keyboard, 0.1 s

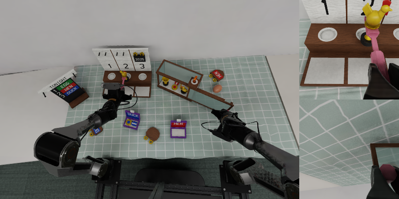R 298 763 238, 28 82 50, -87 0 49, 20. L -222 741 384, 6 59 81, 100 0 -8, 17. Camera 850, -9 91 40, 100 9 0

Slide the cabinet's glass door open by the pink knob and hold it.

R> x20 L> d1 f1 w3 x17
